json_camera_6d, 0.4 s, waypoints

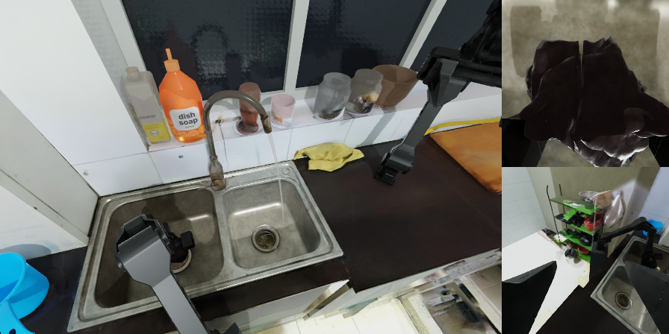R 358 -93 348, -54 83 -16, -80 -45 40, 86. L -305 322 828, -9 43 90, 93 -28 23, 79. Camera 653, 0 -67 -74
{"right": {"position": [0.358, -0.093, 0.348], "rotation": [-0.260, -0.341, -0.904, -0.801, -0.446, 0.398], "gripper": 0.086}, "left": {"position": [-0.305, 0.322, 0.828], "rotation": [-0.352, -0.857, 0.375, 0.931, -0.282, 0.230], "gripper": 0.079}}

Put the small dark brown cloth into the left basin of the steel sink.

{"right": {"position": [0.358, -0.093, 0.348], "rotation": [-0.259, -0.341, -0.904, -0.802, -0.446, 0.398], "gripper": 0.086}, "left": {"position": [-0.306, 0.324, 0.830], "rotation": [-0.353, -0.858, 0.373, 0.931, -0.282, 0.232], "gripper": 0.086}}
